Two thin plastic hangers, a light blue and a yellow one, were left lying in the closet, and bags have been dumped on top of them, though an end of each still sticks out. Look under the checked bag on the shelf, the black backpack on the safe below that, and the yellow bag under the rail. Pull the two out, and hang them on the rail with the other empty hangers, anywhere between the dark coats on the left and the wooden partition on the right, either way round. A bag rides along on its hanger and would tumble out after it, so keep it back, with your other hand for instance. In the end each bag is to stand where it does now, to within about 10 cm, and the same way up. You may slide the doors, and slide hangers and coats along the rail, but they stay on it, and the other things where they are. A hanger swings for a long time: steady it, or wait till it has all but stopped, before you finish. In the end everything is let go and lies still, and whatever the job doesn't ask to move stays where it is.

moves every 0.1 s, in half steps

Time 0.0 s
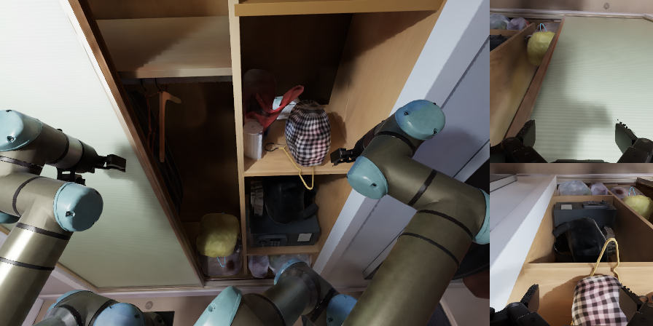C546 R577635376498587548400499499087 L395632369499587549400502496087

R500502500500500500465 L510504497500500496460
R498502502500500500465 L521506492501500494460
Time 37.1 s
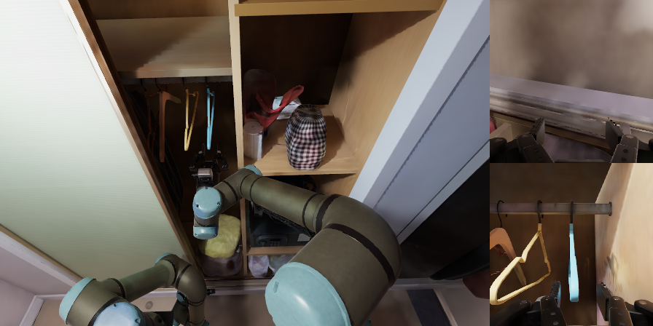C546 R464648412498480598600500503043 L432930363530592526406533495070

R501500407
R504498398
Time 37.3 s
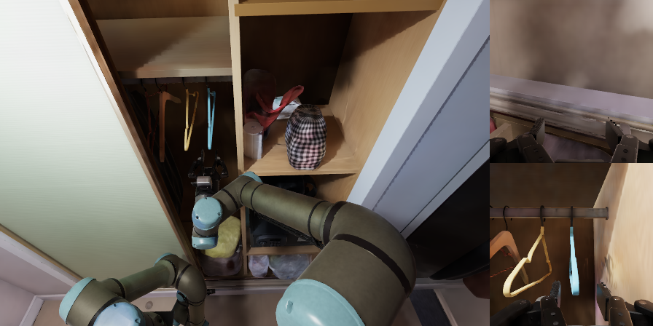C546 R465648402498480598600500503043 L432930363530592526406533495070

R502498402
R502498412
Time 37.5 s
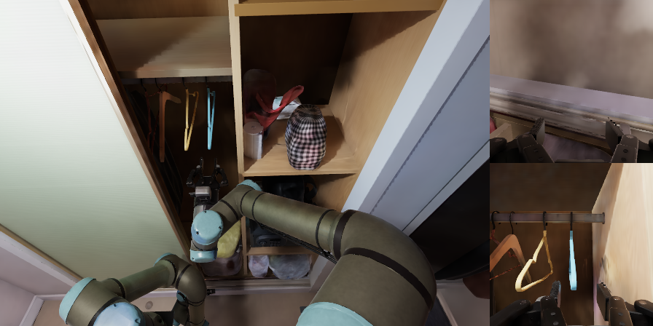C546 R465648393498479598600500503043 L432930363530592526406533495070

R499500439
R501500458
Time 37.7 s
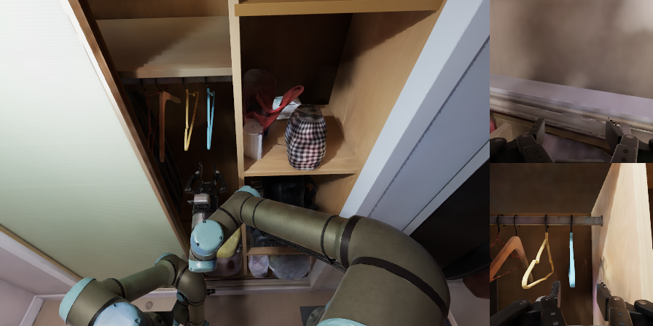C546 R465648387498479598600500503043 L432930363530592526406533495070

R500502484
R501500492
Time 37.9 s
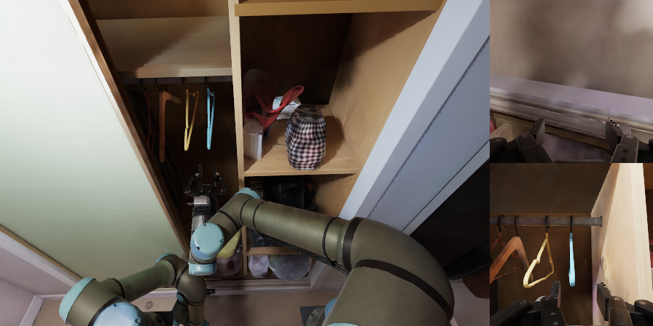C546 R465648386498479598600500503043 L432930363530592526406533495070

hold
hold
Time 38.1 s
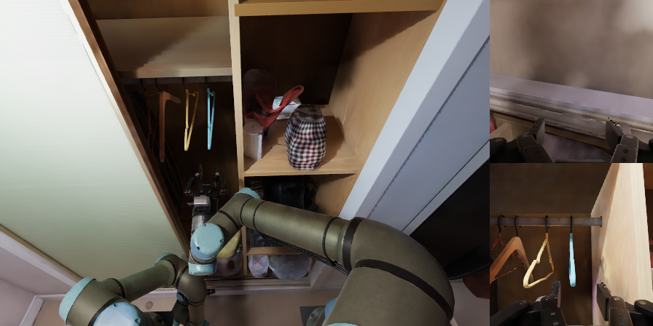C546 R465648386498479598600500503043 L432930363530592526406533495070

hold
hold
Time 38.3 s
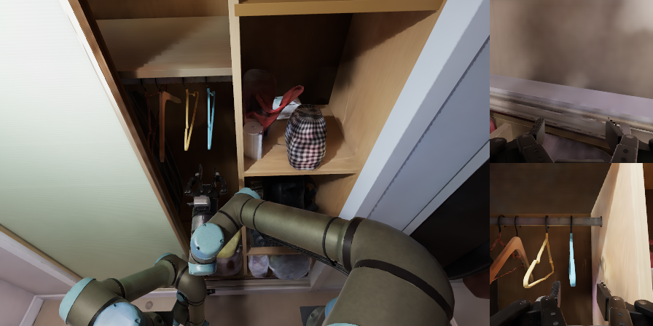C546 R465648386498479598600500503043 L432930363530592526406533495070

hold
hold
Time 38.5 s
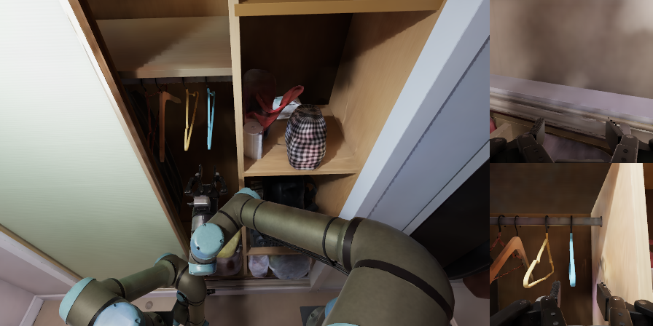C546 R465648386497479598600500503043 L432930363530592526406533495070

hold
hold
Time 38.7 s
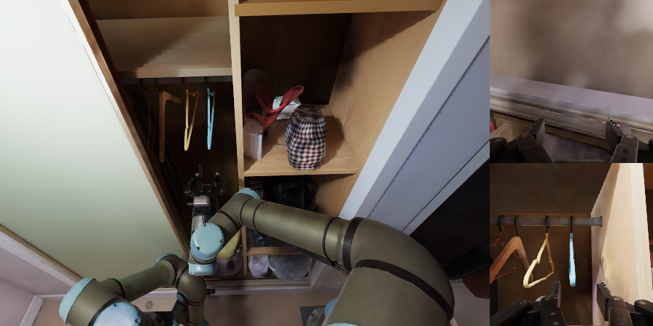C546 R465648386497479598600500503043 L432930363530592526406533495070

hold
hold
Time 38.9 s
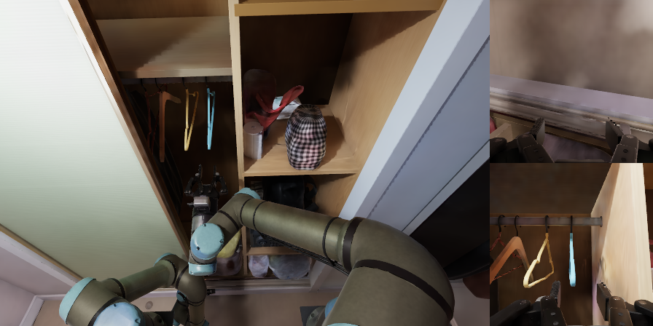C546 R465648386497479598600500503043 L432930363530592526406533495070

hold
hold
